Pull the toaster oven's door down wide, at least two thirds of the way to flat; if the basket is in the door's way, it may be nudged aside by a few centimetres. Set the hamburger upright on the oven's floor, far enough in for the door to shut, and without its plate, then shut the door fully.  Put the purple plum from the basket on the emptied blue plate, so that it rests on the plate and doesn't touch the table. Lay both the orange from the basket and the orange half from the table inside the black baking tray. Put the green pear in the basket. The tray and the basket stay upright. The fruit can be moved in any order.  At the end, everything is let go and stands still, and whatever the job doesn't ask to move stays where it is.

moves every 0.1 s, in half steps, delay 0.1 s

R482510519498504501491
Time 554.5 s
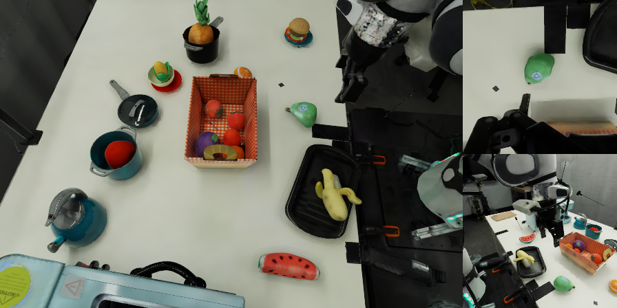C563 R562629360498599512487512402089e667520312

R466520538497510500491
R434538572496518501492
R406552601493526498500
R384566622492530496500
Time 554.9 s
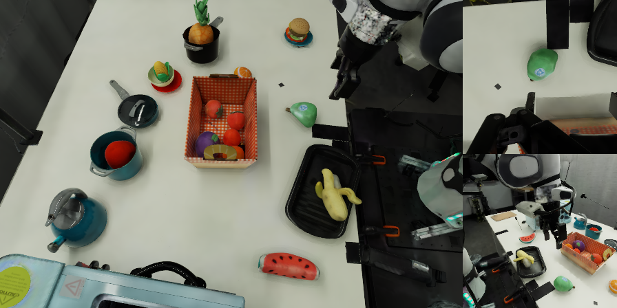C563 R558631366496599511482510402080e659519316

R370576633491534494500
R365580637491534494500
R364580638491534494500
R365576637490532497500
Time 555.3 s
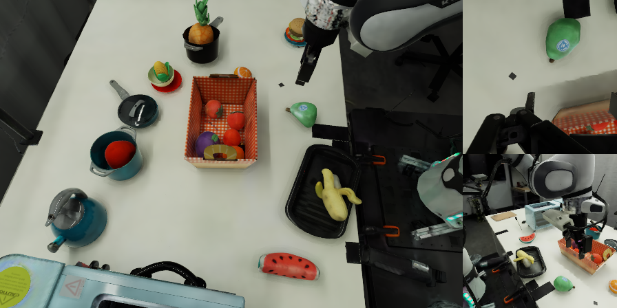C563 R542641384499600507466506406080e633519325

R365572637492530499500
R368568634493528500500
R373568631491526502500
R390568613490524500500
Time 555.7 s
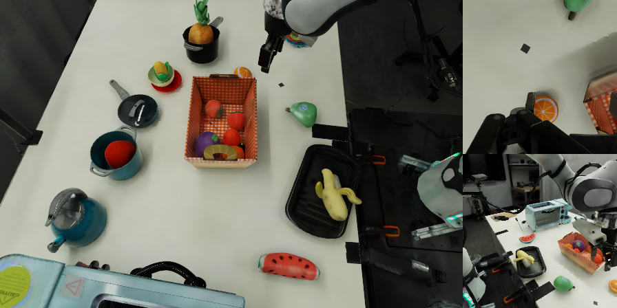C563 R525652402500600505451504413080e608527335

R402570596490522500500
R425566567492514499500
R443560541493508500500
R460538520494504502500
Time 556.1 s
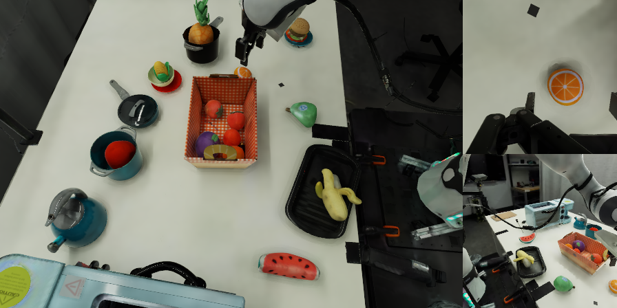C563 R516662414502600503444503417080e594538342

R472516506494502502500
R478498501495502504500
R482490499494502505500
R486490498494502505500
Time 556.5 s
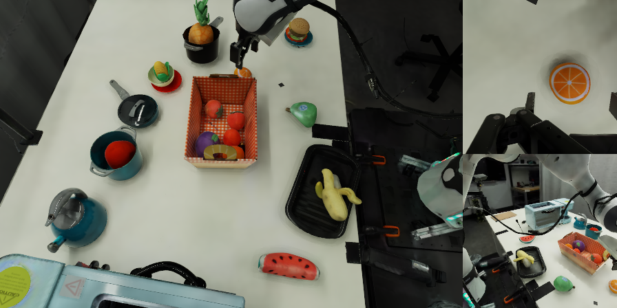C563 R514666415502600503444503417080e591542344

R488492497494502505500
R492494499
R494496499
hold
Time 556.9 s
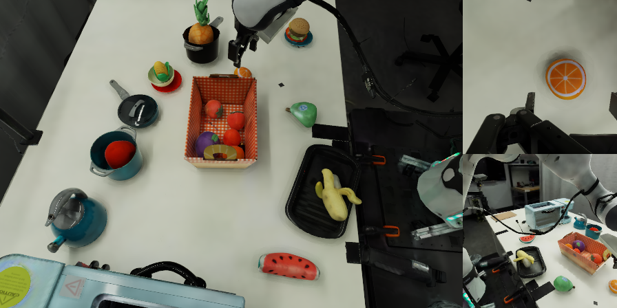C563 R512664415500600500443500418080e591542345

hold
hold
hold
hold
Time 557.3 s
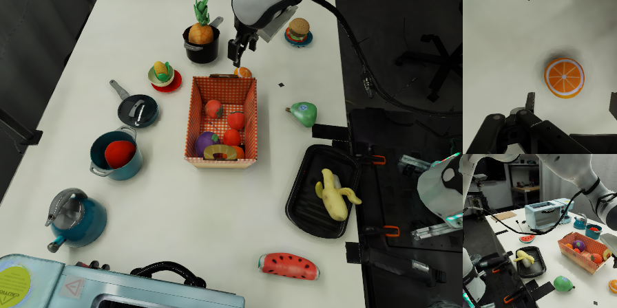C563 R512664415500600500443500418080e591543345

hold
R500528500
R500554497
R499582498
R497600500
R497594502
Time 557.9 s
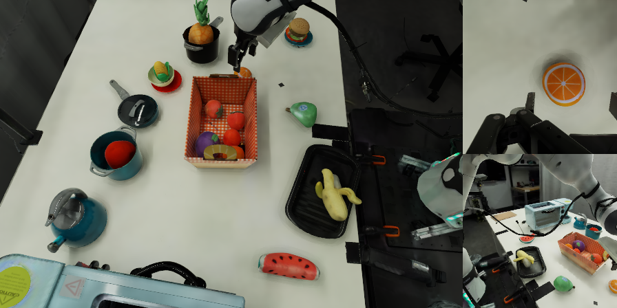C563 R512672414501600498444499417080e589545346

R498578504
R495546506
R493518508
R490500507
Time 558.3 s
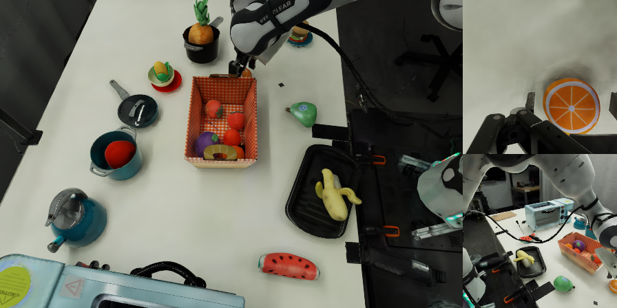C563 R513683413502600499443500418080e585550348

R490494507
R492494506
R495496504
R497498502
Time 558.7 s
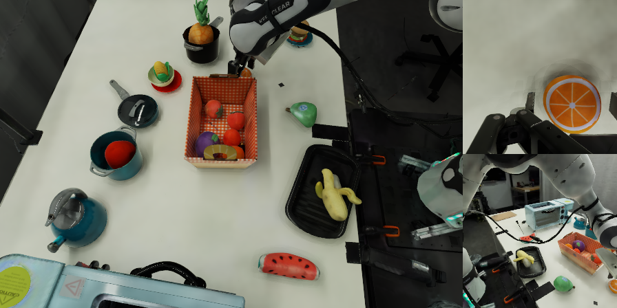C563 R512682414501600499443500418080e585550348

hold
hold
hold
hold
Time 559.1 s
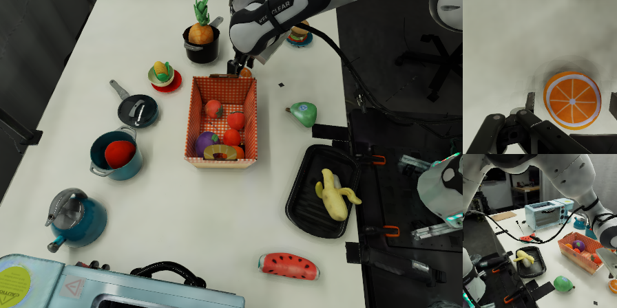C563 R512682414500600500444500417080e585550348

hold
R503500498500500500460
R503500498500500500460
R503500498500500500460
R503500498500500500460
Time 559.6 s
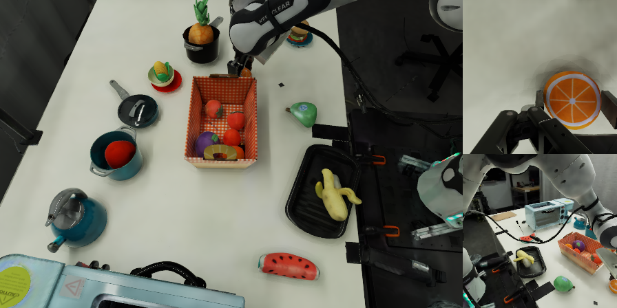C563 R512682414500600500444500417047e585550348

R503500498500500500460
R503500498500500500460
R503500498499500498460
R503498498
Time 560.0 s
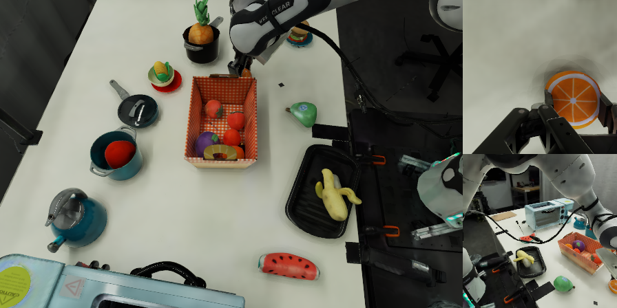C563 R512682414500600500444500417047e585550348

R503498498
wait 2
R505470496
R506442495
R520394483500506500490
R535354474502510499490
R561332454503518498490
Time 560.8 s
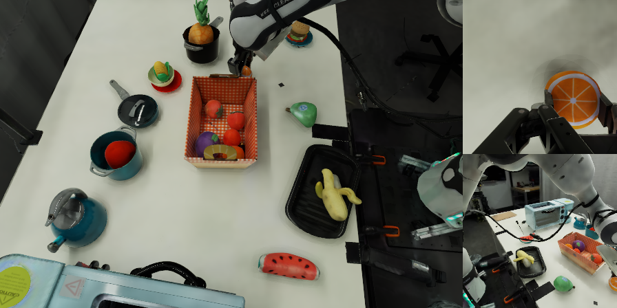C563 R512674413499600498443498418047e590545346

R583328435503524498490
R598334421505528496490
R607346412506528495490
R613360405506530495490
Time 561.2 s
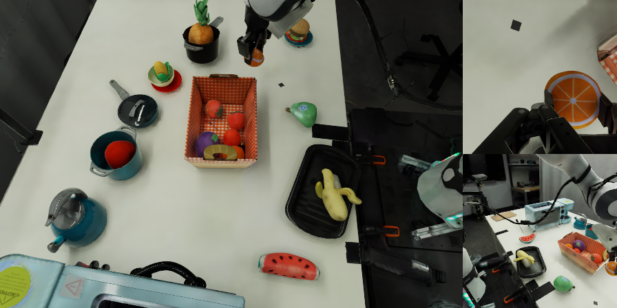C563 R521650404499600497435497424047e604530337

R615372401506530495490
R620390390505532496490
R622404383506532498490
R624426376507532500490
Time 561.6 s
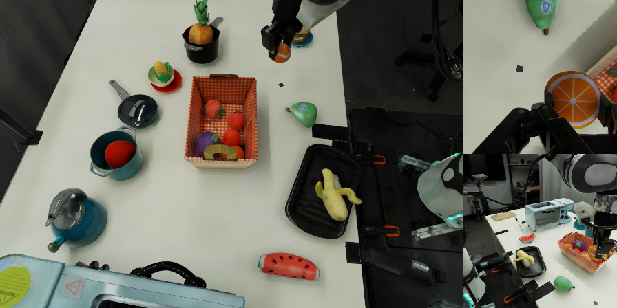C563 R536633389501600497425498434047e627520328

R624442369507532500490
R623462365508530501490
R622476363508530501490
R618498364508532501490
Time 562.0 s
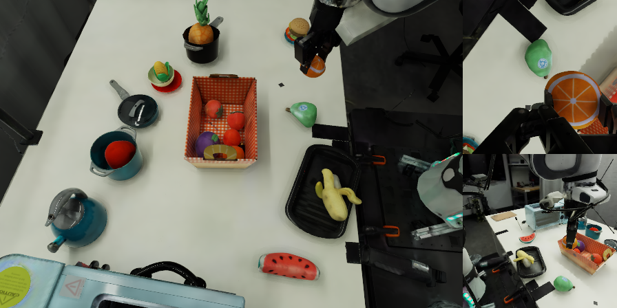C563 R553628368501600496417499445047e650518319

R616516368510534503490
R599552383511536502490
R582582396511538502490
R549616423511538504490
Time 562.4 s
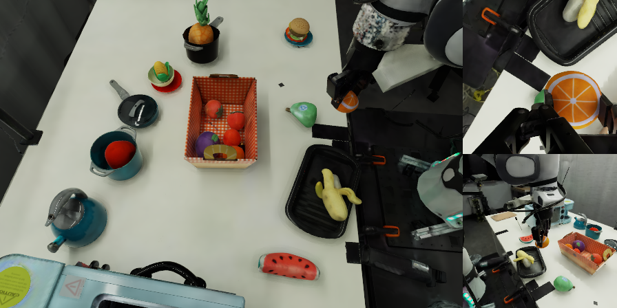C563 R568635347503600497409501458047e668521311

R521638442508538507490
R497638462505534506490
R482634476502530503490
R471616484500522500490
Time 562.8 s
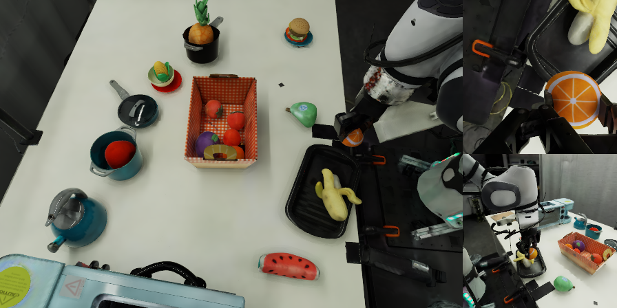C563 R574654339499600500404499471047e665520310

R464602489499518496490
R461590492499512496490
R461584492499510496490
R457578493499508498490
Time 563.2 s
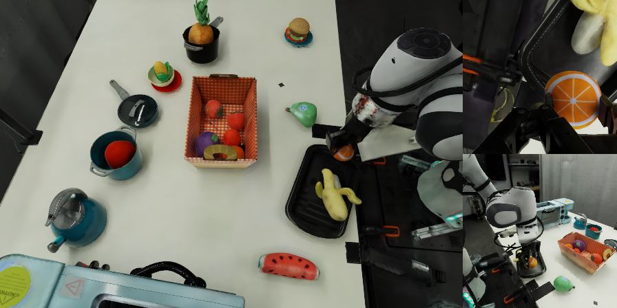C563 R573668338500600500403500476047e648517315

R456576491499508498490
R457568490500506500490
R459558489500506500490
R463540490
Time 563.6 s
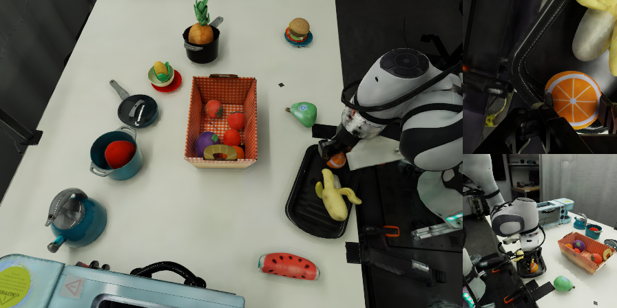C563 R571677338500600500403500476047e633517319

R465524494
R469514496
R472510496
R475508496
